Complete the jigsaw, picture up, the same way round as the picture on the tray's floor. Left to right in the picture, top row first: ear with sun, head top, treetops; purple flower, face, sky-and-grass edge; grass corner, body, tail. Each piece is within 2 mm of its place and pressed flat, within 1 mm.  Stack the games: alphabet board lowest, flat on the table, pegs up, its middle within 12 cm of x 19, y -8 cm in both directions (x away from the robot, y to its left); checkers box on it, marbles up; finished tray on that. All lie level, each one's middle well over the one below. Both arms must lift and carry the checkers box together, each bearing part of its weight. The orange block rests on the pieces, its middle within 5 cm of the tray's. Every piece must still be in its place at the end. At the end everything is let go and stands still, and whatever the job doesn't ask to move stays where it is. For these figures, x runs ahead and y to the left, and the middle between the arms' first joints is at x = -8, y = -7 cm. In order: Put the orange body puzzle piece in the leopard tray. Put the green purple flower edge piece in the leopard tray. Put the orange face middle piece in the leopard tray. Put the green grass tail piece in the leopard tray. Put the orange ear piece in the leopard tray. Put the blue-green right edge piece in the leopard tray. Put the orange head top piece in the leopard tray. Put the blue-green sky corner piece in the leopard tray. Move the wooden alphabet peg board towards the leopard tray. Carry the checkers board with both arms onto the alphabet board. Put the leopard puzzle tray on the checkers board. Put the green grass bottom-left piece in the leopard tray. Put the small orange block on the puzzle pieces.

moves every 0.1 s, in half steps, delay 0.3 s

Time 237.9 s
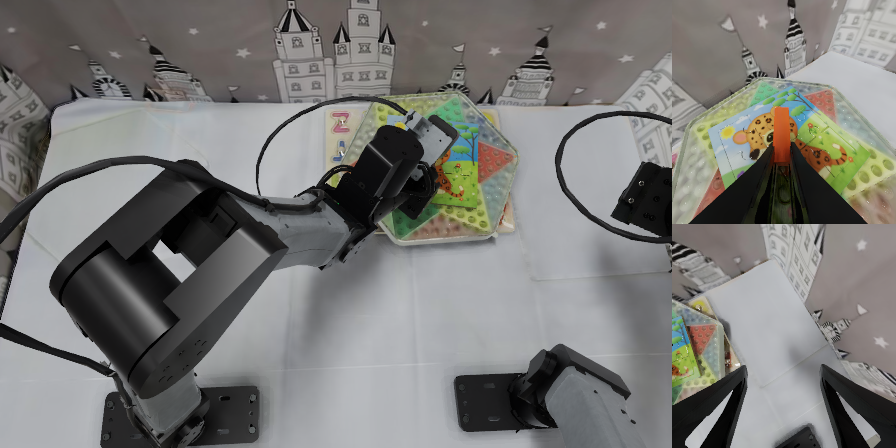C570 R597631304524586545588499453075 L535656334558552563574500433016

L500506497497502500504
L498506499
L500506497499500502490
L498506499
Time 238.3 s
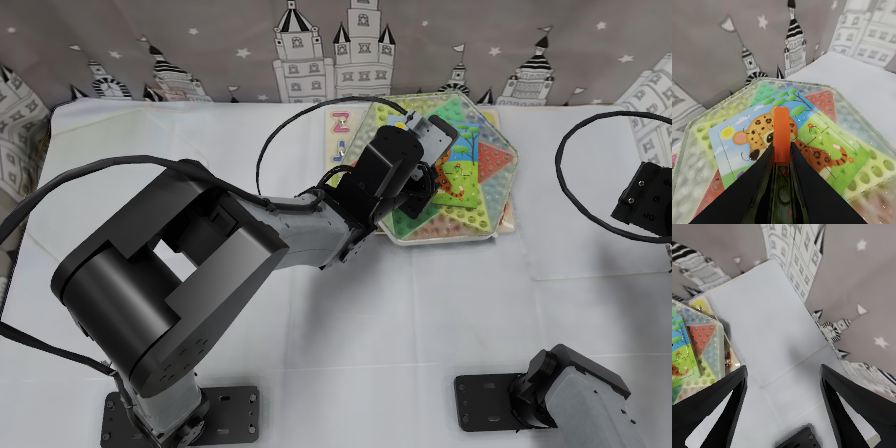C570 R597631304524586545588499453075 L535656334558551563574500433016

L498506499499500502504
L498506499
L500504497498500503490
L498504499
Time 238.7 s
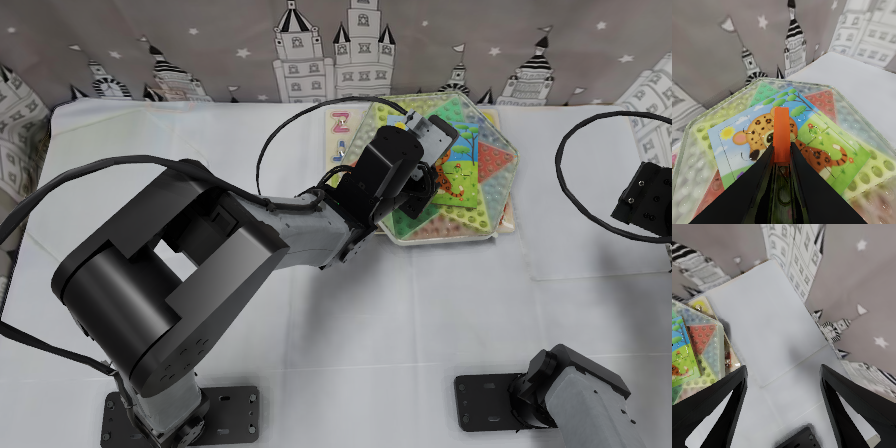C570 R597631304524586545588499453075 L535656334558551563574500433016

L498504499498500503504
L497504498
L497504498
L497504498497500500490
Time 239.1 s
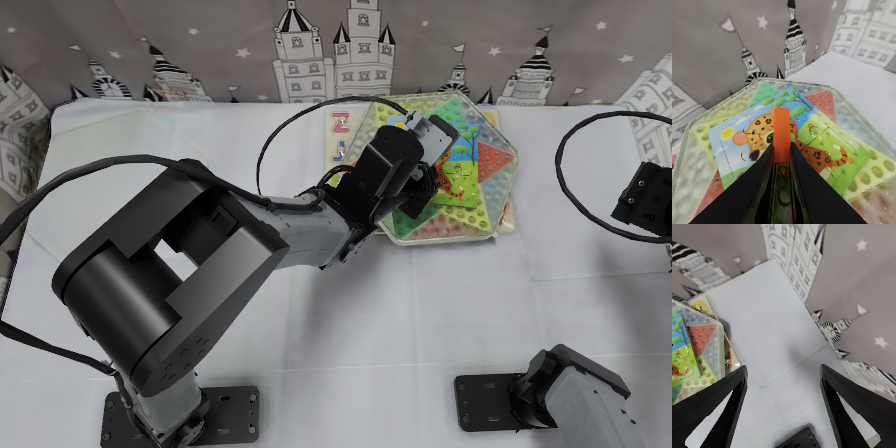C570 R597631304524586545588499453075 L536656334558551563574500432016

L497504498
L500506497499500502504
L500506500
L500506500499500502490
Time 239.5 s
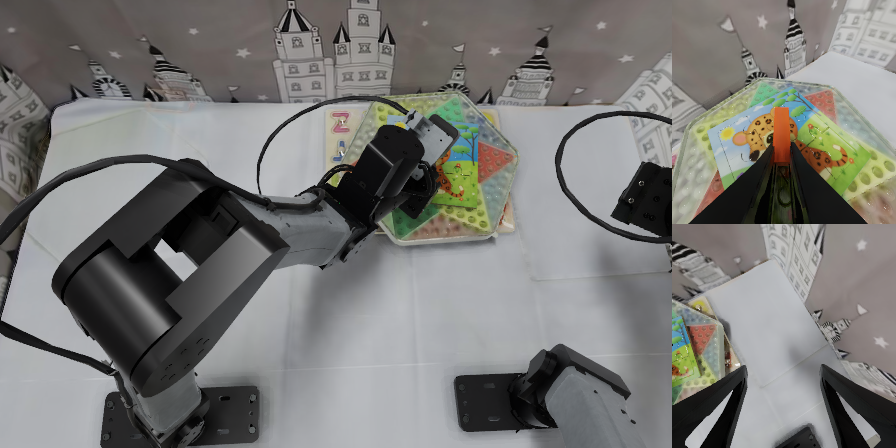C570 R597631304524586545588499453075 L536656334558551563574500432016

L499506502
L498506499499500502504
L498506499
L500506500500500500490
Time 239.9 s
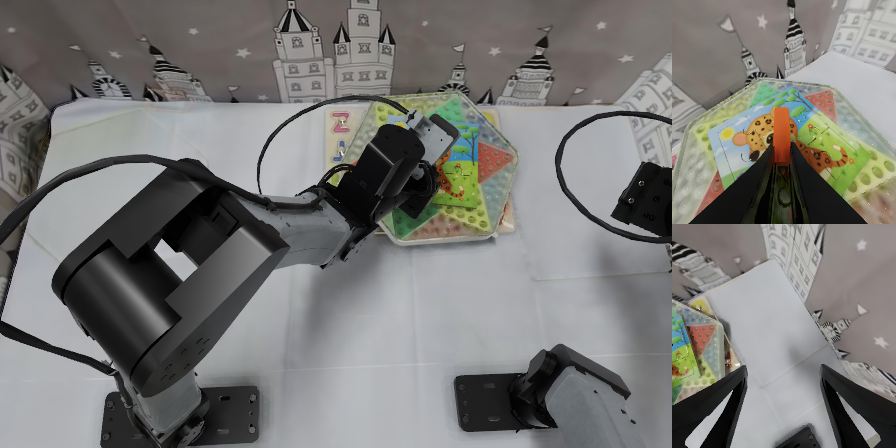C570 R597631304524586545588499453075 L536656334558552563574500432016

L498506499
L498506499500500500504
L498506499
L498506499499500502490
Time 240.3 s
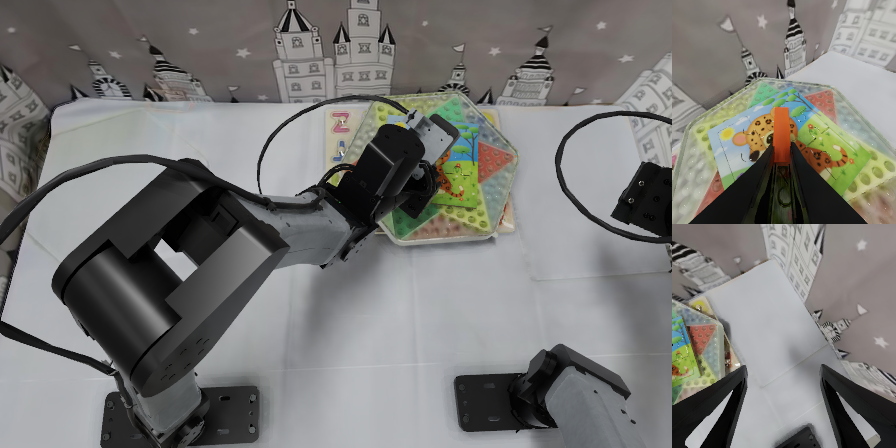C570 R597631304524586545588499453075 L536656334558552563574500432016

L500506497
L500506497499500502504
L498506499
L498506499499500502490
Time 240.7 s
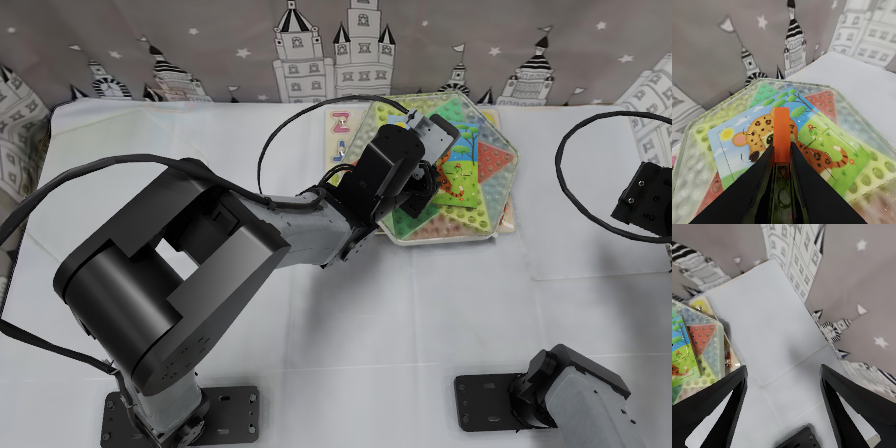C570 R597631304524586545588499453075 L536656334558551563574500432016

L498506499
L498506496499500502504
L498506499
L500506500499500502490
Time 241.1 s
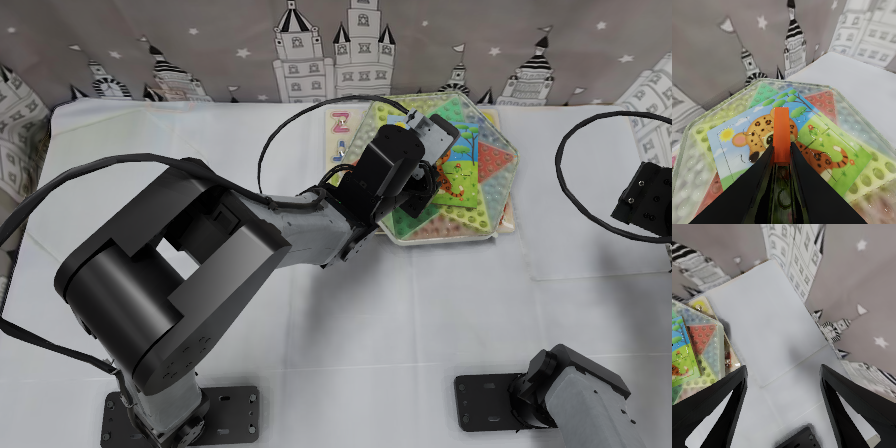C570 R597631304524586545588499453075 L536656334558551563574500432016

L500506500
L500506500499500502504
L498506499
L498506499499500502490
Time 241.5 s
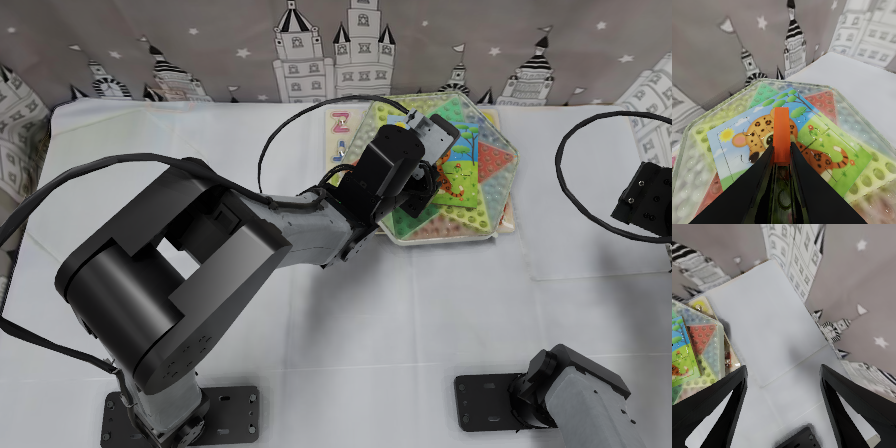C570 R597631304524586545588499453075 L536656334558551563574500432016

L498506499
L498506499499500502504
L498506499
L500506497499500502490
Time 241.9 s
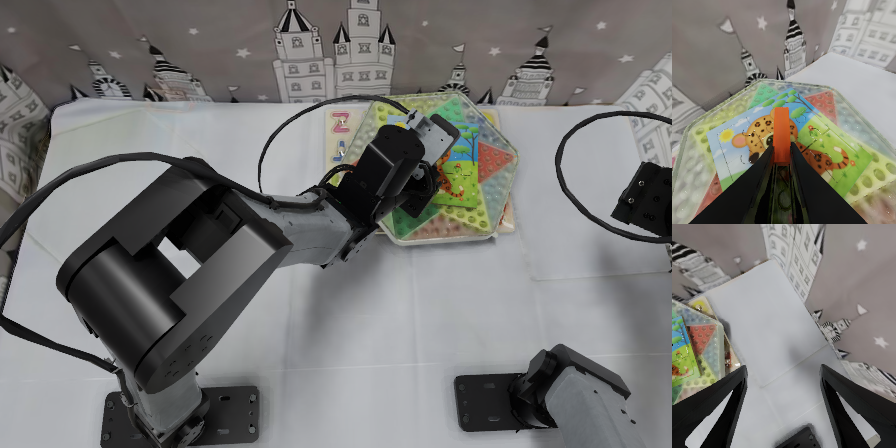C570 R597631304524586545588499453075 L536656334558551563574500432016

L498502499499500502517
L500500500500500500518
L500496500501500498514
L505476506506500495500
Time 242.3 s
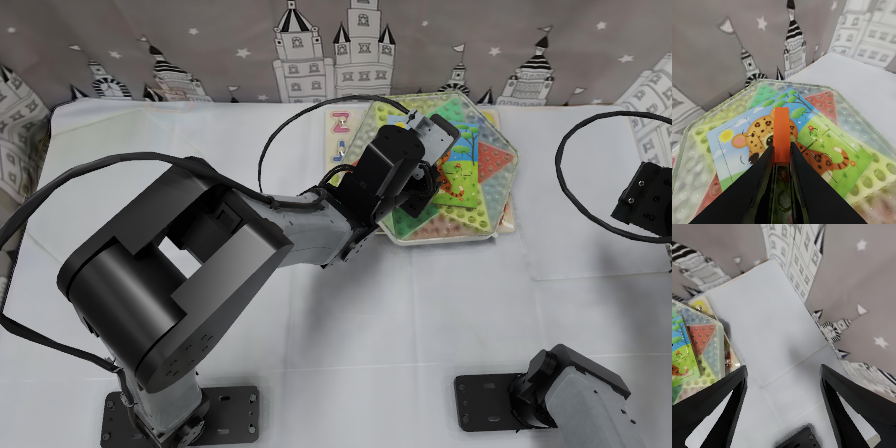C570 R597631304524586545588499453075 L536656334558551563574500432017

L505476506506500495500
L505476506505500494500
L506476505505500494500
L506476505505500494500
L506478505505500494500
L505478506505500494500
L505478506506500495500
L505478506506500495500
L505478506506500495500
L504478505506498495500
L505480504505500494500
L504480505505500494500
L504484505504500495500
L503490502
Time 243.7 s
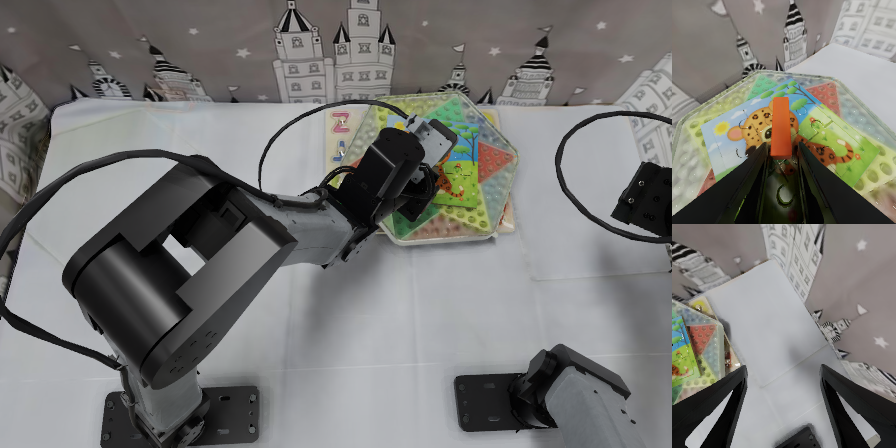C570 R597631304524586545588499453075 L535659334557554562573501432032

L502496501
hold
hold
L502480501504500498500
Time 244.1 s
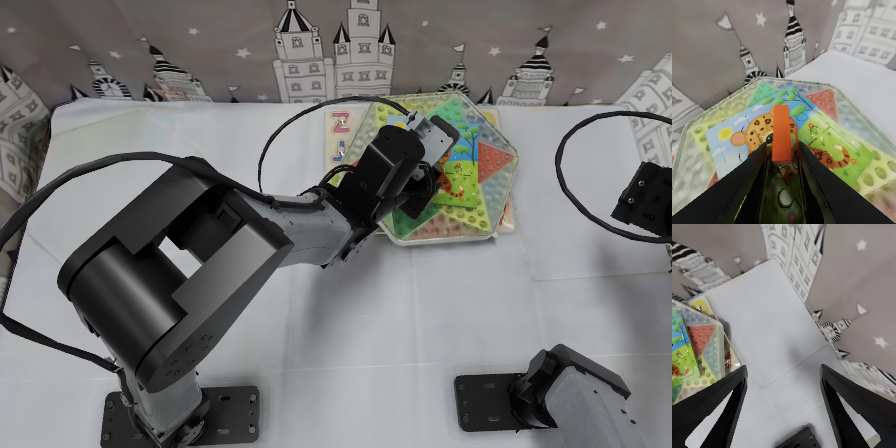C570 R597631304524586545588499453075 L536656334558552563573501432032

L503460502507500493500
L503446502506500495500
L500442500501500498500
L493440493495500504500
L488434486491500509500
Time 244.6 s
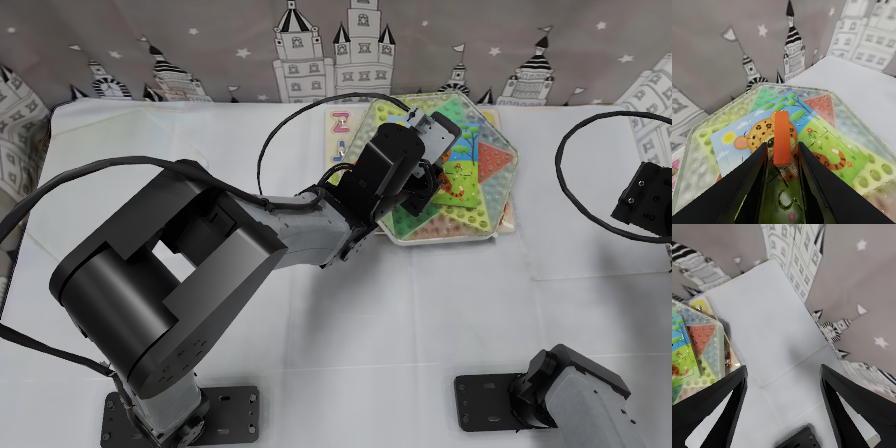C570 R597631304524586545588499453075 L536653334559549564573501432032

L474444471491500509500
L462464460491500509500
L457492457490500510500
L458518455487500511500
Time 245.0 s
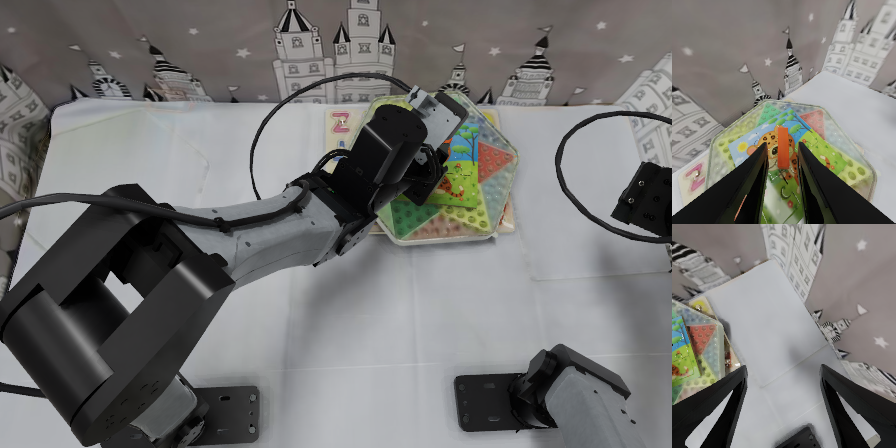C570 R597631304524586545588499453075 L535640333560546565573501432032

L464530461486500512500
L469528468490500510500
L474522474491500509500
L481520479493500507500
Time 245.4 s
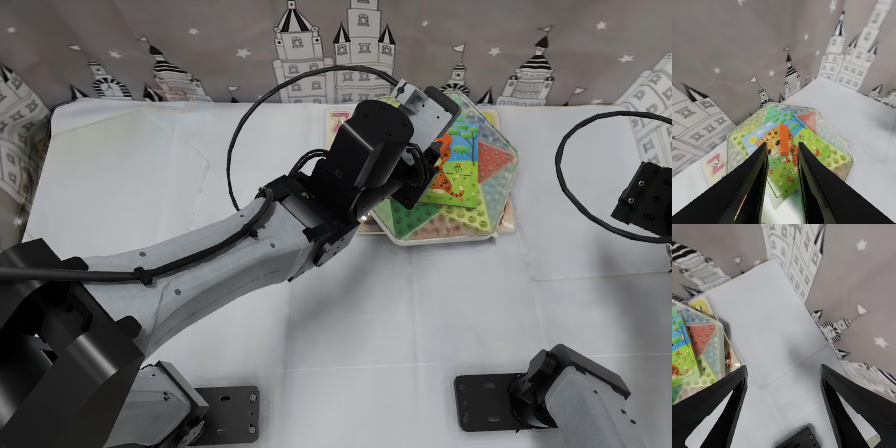C570 R597631304524586545588499453075 L530633328560546565573501432032

L484518481493500507500
L486518482494500505500
L483518483494500505500
L481518482494500505500
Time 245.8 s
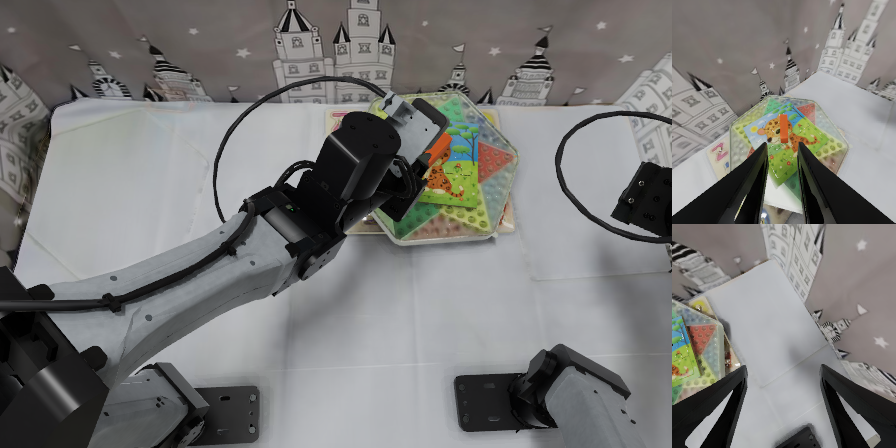C570 R597631304524586545588499453075 L527633324559548565573501432032

L486516485494500505500
L491518489494500505500
L495520494494500505500
L495522494493500507500
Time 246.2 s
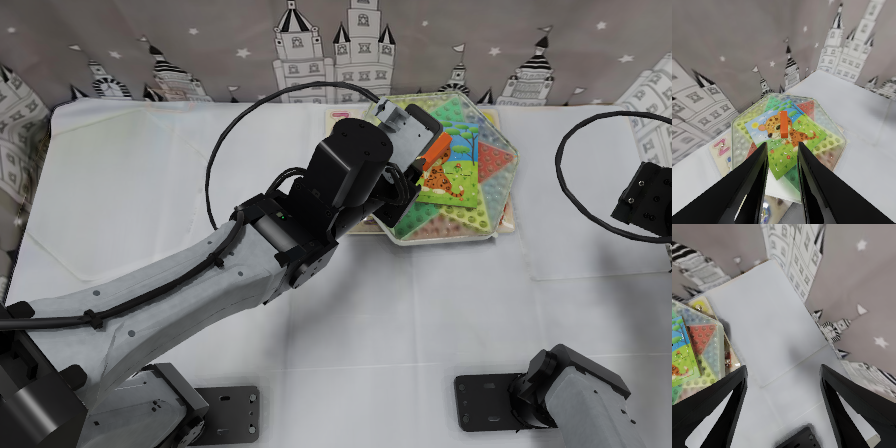C570 R597631304524586545588499453075 L525633322559548565573501432032

L496522495493500507500
L496522495494500505500
L497516498495500504500
L498514499
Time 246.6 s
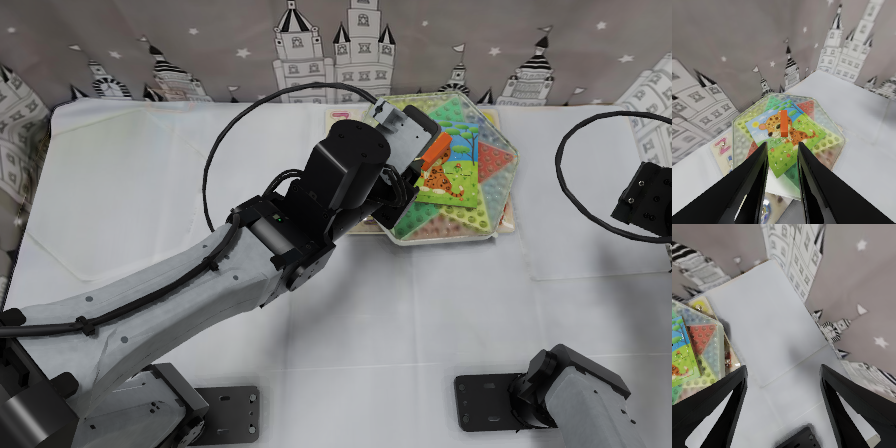C570 R597631304524586545588499453075 L524633322559548564573501432032

L498512499
L501510498
L500510500
L500508500
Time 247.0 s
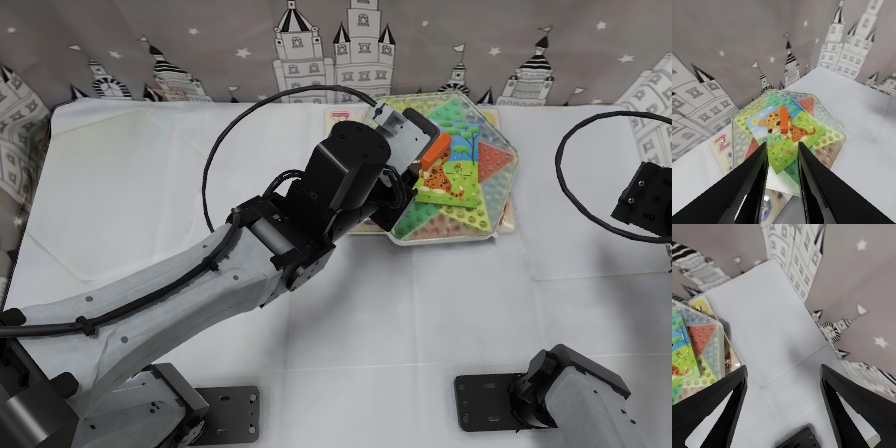C570 R597631304524586545588499453075 L524634321559550564573501432032

L500504500
hold
hold
hold
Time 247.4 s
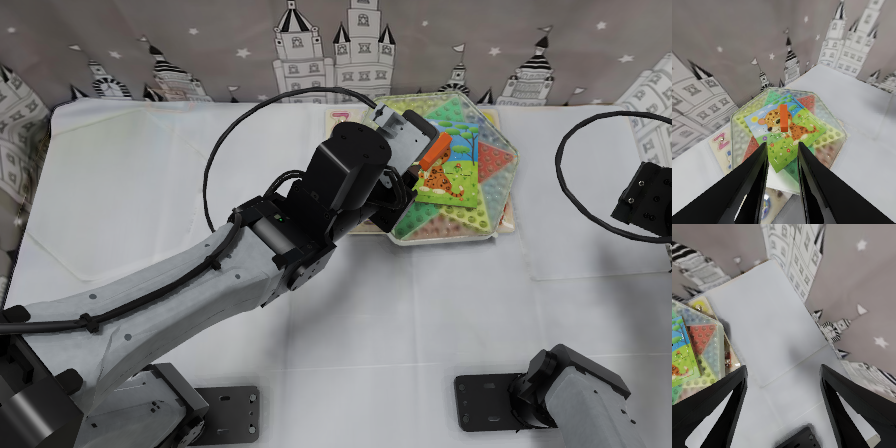C570 R597631304524586545588499453075 L524635321558551563573501432032

hold
hold
hold
hold
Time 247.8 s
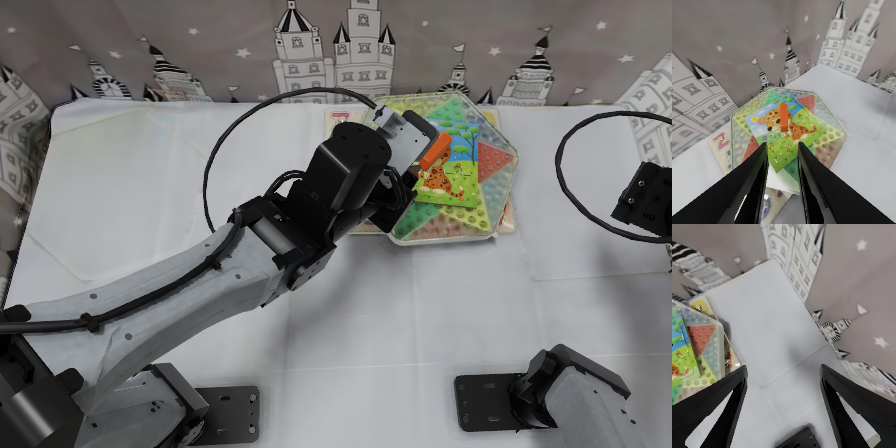C570 R597631304524586545588499453075 L524635321558551563573500432032

hold
hold
hold
hold
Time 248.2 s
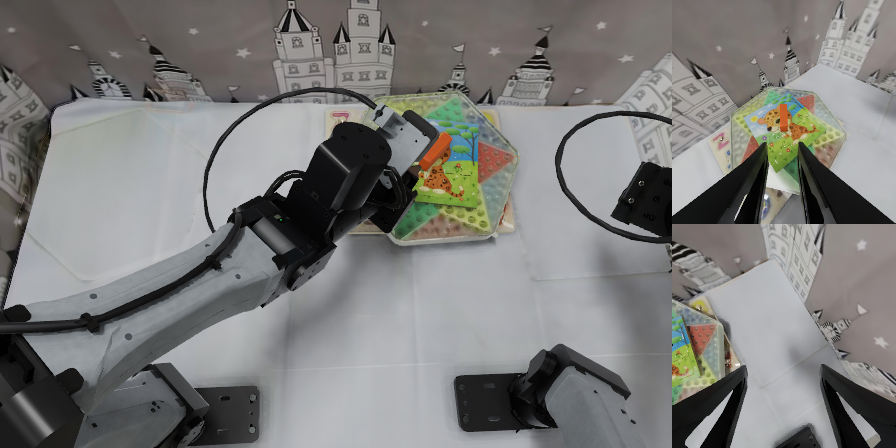C570 R597631304524586545588499453075 L524635321558551563573500432032

hold
hold
hold
hold
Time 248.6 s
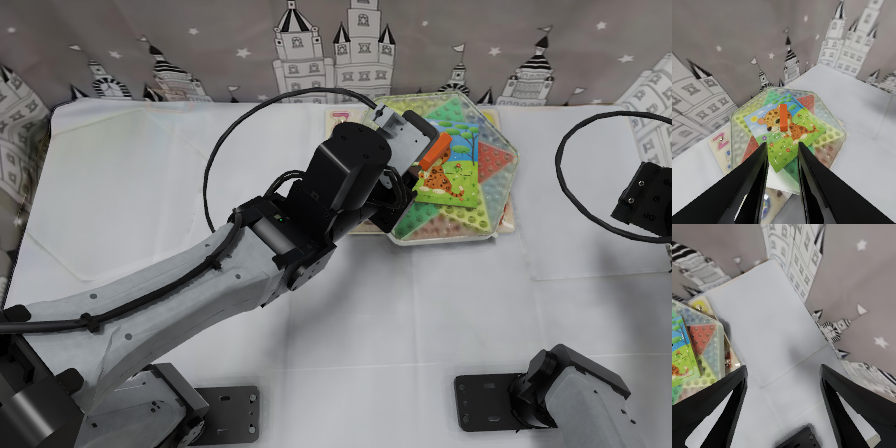C570 R597631304524586545588499453075 L524635321558551563573500432032

done
